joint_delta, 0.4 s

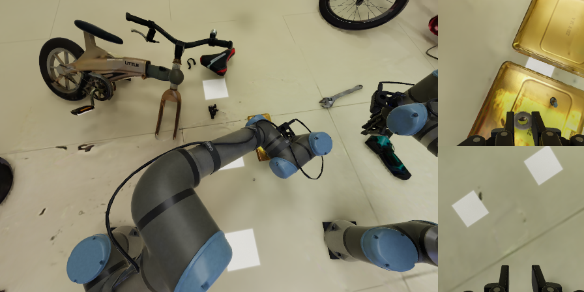R joints -85 -83 -118 -70 89 -60, 421 -548 180, -1 0 -100, 91 -42 -1, 26. L joints -145 -135 -72 -62 113 -88, 404 -182 40, 34 22 -91, 54 -84 -1, 20. Camera 108 74 817, 37 -2 -93, -2 -100 1

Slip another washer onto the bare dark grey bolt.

R500500500500500500501 L501498498505500501490
